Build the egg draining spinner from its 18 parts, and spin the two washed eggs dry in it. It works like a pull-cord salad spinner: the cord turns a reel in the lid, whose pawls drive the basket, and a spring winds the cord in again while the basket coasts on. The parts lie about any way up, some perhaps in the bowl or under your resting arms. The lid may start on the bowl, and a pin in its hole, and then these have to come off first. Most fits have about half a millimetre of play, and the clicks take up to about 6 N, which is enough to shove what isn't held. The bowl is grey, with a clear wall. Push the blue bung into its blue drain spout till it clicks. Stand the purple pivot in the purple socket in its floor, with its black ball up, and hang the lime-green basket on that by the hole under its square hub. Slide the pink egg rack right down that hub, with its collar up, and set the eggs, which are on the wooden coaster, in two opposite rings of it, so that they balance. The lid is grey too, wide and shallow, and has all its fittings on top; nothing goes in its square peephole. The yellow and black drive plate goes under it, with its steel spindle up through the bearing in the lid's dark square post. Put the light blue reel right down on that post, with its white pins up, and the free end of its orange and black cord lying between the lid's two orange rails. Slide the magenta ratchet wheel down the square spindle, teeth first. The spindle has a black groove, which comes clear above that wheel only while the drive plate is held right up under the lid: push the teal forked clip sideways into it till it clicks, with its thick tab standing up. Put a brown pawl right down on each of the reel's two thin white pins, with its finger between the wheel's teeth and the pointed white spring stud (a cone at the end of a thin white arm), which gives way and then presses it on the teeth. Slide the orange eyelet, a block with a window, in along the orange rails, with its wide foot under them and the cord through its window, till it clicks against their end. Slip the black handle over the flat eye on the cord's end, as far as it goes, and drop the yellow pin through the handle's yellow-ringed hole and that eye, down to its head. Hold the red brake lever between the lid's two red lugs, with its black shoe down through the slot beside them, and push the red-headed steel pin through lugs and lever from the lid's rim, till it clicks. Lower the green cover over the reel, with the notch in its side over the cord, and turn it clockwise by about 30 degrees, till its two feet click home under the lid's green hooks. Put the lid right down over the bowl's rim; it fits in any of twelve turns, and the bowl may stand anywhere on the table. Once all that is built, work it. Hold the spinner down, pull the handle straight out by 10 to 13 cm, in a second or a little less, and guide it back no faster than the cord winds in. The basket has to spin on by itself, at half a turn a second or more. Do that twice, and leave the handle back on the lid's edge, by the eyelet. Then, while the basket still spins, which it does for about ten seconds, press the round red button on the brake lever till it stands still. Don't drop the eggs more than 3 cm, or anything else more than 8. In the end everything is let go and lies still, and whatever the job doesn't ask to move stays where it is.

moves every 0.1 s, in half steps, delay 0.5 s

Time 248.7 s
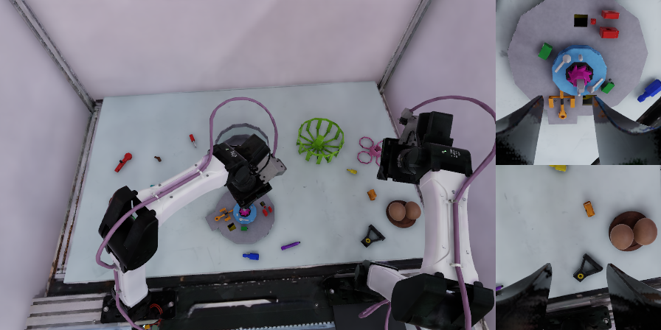C560 R588678344509587549599500483051 L491706341524596513550499413046

L442474521
L440474527500496496500
L444474528502498496500
L437472535502498494500
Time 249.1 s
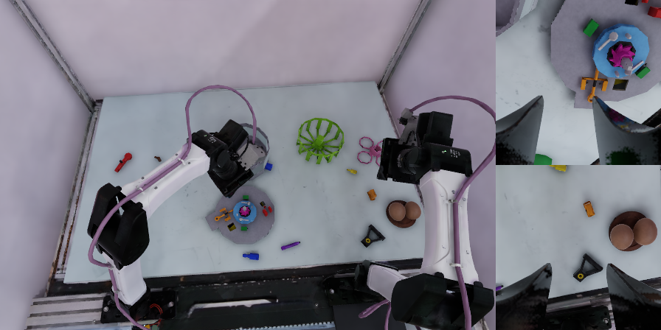C560 R588678344509587549599500483051 L480704348522597515556500417046

L452472526
L447472532502498494500
L449474534500498496500
L443476540500498496500
